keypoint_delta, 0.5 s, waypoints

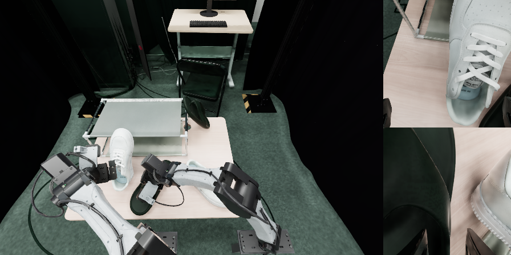R -215 754 282, -63 77 11, -74 -64 20, 34. L -351 586 273, -20 74 64, 97 7 21, 97. Camera 816, 0 78 63, 100 0 0

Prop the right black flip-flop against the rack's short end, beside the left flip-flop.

R490513501495496501502502501 L500500500504500501495500499
